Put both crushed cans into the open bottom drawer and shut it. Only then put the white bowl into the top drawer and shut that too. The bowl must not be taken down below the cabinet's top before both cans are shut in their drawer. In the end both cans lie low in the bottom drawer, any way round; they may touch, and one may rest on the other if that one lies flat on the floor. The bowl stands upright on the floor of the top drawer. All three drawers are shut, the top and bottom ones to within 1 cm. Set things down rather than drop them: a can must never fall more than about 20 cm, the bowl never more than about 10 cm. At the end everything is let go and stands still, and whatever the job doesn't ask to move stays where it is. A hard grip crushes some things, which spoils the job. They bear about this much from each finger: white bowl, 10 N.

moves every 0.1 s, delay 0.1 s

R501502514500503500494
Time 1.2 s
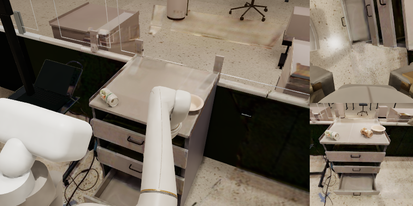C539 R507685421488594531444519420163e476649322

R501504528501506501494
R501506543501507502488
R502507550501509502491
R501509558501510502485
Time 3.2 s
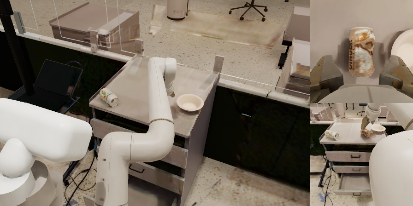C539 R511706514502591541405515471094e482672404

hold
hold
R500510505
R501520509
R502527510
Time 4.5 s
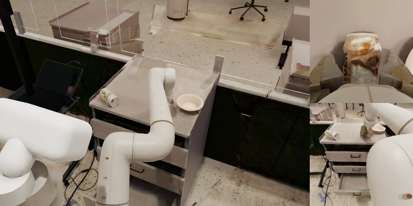C539 R511723521501591540405514471088e483677409

R500498499500500499484
R500499500500500499484
R500499500500500500484
R500499500500500500484
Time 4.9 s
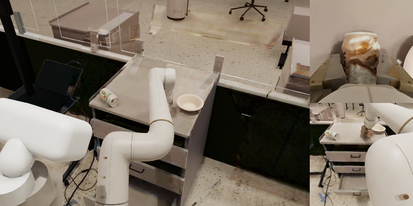C539 R512723521502591540405515471065e482676409

R500500500500500500484
R500500500500500500484
R500500500500500500492
R500500500500500500492
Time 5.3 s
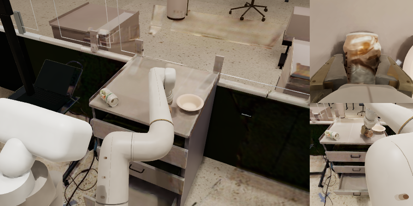C539 R512723521502591541405515472058e482676409

R499491498500500500492
R498482496
R498470495
R497464494
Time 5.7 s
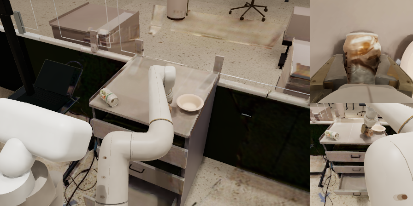C539 R511718520502592540405515471058e482676409

R497465496
R497469497
R499484499
R500496501
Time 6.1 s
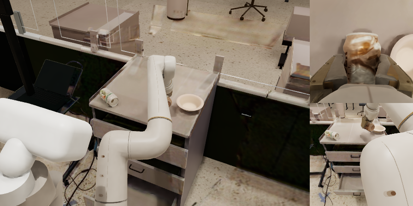C539 R510705518502591540405515472058e480676411

hold
hold
hold
R494499487
R488499475
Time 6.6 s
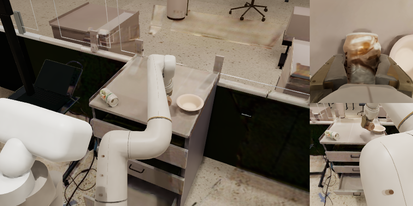C539 R510706517502592540405515472058e480675409

R482493462
R479493456
R476492448
R476493442
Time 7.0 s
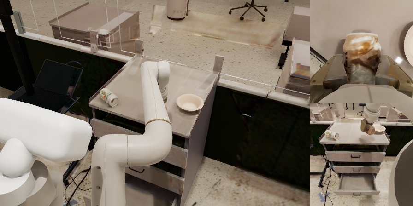C539 R502706502502592540405515471058e480661388

R475496439
R474500439
R474515446
R475528452
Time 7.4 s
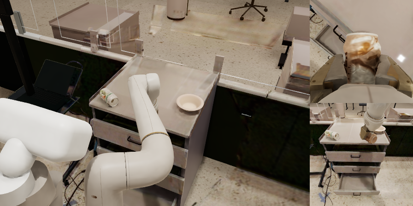C539 R491708479502592540405514472058e481651363

R480545467
R486555480
R489563492
R492563498
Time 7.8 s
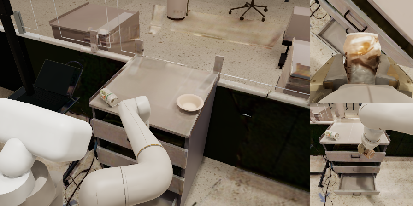C539 R483727468502591541405515472058e480650351

R493566501
R493567502
R493567502
R492567502
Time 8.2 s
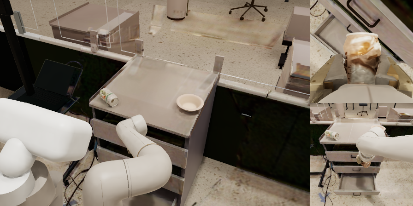C539 R480754470502591542405515472058e481652359

R490568502
R489568502
R490568502
R490568502
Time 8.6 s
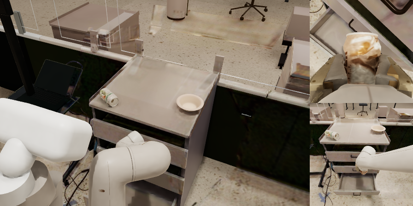C539 R477781472503591542405515473058e482657375

R491569501
R490569501
R490569500
R489569500
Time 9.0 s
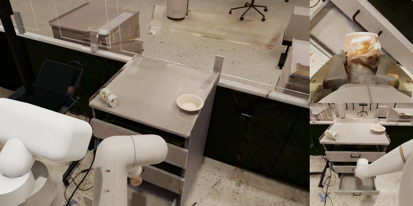C539 R474808474503591542405516472058e482668396

R490568501
R492568500e532562529
R493569500e537569523
R495570501
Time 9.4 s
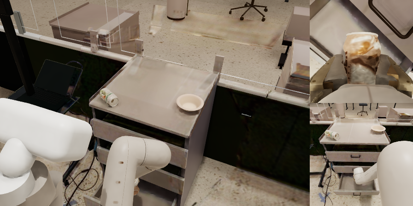C539 R470834476503591542406517471058e489689412

R496569505
R497568508e523573515
R502565511e524574508
R505563511
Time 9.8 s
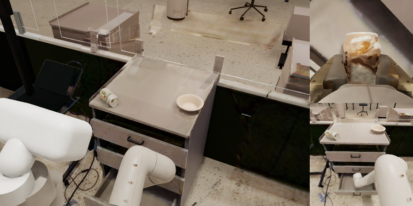C539 R469861481503591541406516470058e497716421

R505554513
R505547514e503549507
R505538513e504542502
R506532509
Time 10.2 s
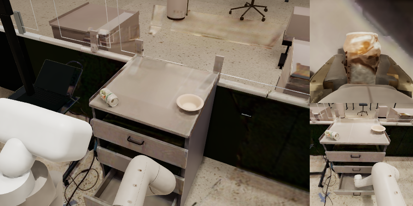C539 R471882487502591541406516471058e499737425

R504523507
R502517506
R500509503500500500531
R499503501500500500531
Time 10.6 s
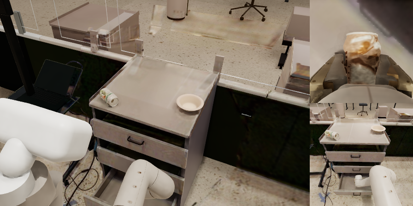C539 R473891490502591540405515472063e499746426

R499500501500500500519
hold
hold
hold
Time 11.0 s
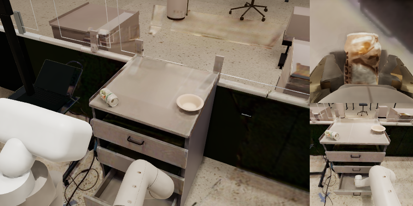C539 R473891490502591540405515472087e499745426

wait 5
R500486494
R499472488
R499456484
R499448481
R494440483e518456470
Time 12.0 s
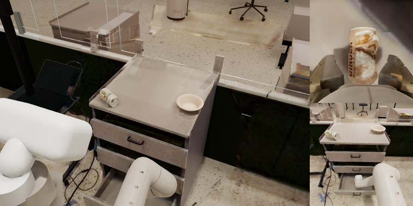C539 R472879484503592540405515471087e502735422

R489435486501499500500e514455469
R481434493501498500500
R477435499
R474434504501497500500
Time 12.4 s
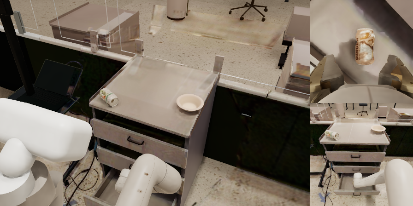C539 R466854478503592539406515471087e505717412

R475434507501495499500
R479433509501495498500
R481432509501496499500
R482431510501496499500e490462478
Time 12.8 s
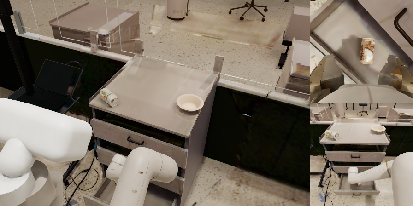C539 R457828480502592539407516466087e500698407

R483432510501496498500e490466477
R484432510501497499505
R485432510501497499505
R483431510501496499500
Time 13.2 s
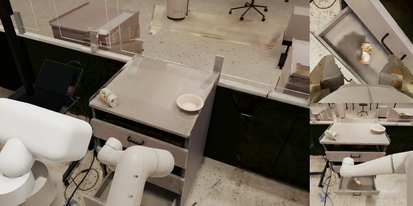C539 R451801483502593538410517461090e495684398

R482432510501496499500
R482432510501496499500
R482432509501496499500
R482432509501496499500
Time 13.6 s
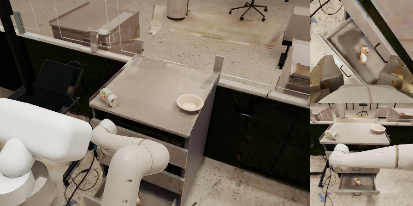C539 R445774486501593537412519456091e490674391

R482433509501496499500
R482433509501497499505
R481433509501497499505
R482433509501496499500
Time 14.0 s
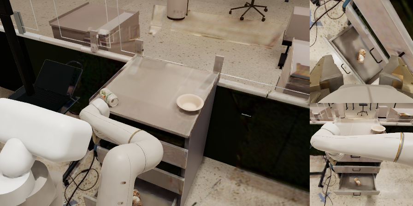C539 R438747489501593536415520451095e484667388

R482434509500496500500
R484435513500496500500
R485436518501496499500e477490514
R490444532501496499500e473494526
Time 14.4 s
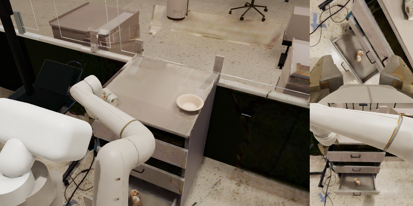C539 R433720493501594535418521446096e478664392

R495449543501496499500
R502470553500497500500
R508486560500498500500
R511502556e467519547
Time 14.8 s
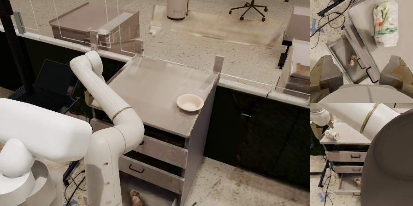C539 R433702511500593536421522442096e467666406

R509510549499499500500e469519541
R509511537
R507513528
R503509514
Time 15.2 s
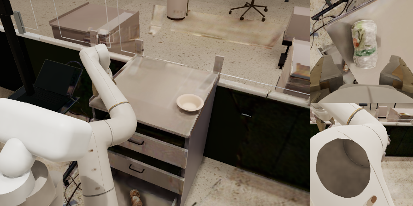C539 R438704529500594535422522441096e456674422

R500505505
hold
hold
hold
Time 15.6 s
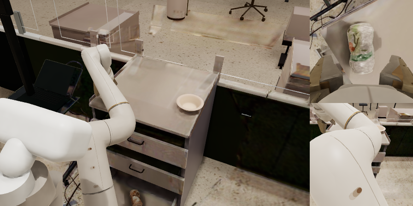C539 R438706532500594535422522441096e455677425

hold
R500511503
R501520507
R503527509
R503529510e500499500
R502526509e498498500
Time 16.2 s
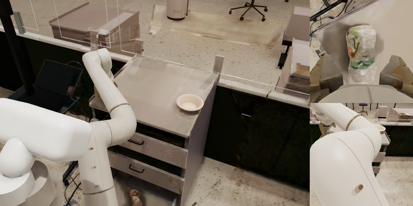C539 R438714535499594535422521441096e455678426

R504521508
R501517506
R501514504
R502508502500501499492
